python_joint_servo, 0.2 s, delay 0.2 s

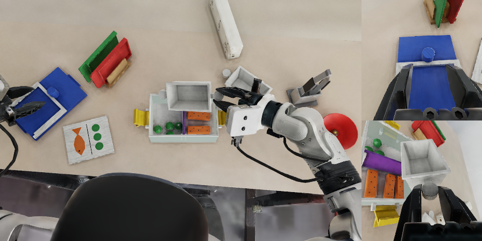R joints -42 -66 41 0 17 -21 34, 316 -67 119, 37 80 -47, 73 6 68, 20. L joints -12 67 5 41 -31 0 -72, 272 345 53, 64 -50 -59, -61 -79 0, 41. Camera 76 -27 682, 30 5 -95, 17 -99 0
right.servo_j([-0.725, -1.152, 0.713, 0.003, 0.298, -0.374, 0.600])
right.gripper.move(0.020)
left.servo_j([-0.213, 1.172, 0.095, 0.719, -0.544, 0.006, -1.250])
left.gripper.move(0.041)

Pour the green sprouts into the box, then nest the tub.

right.servo_j([-0.650, -1.224, 0.664, 0.036, 0.633, -0.291, 0.670])
right.gripper.move(0.000)
left.gripper.move(0.042)
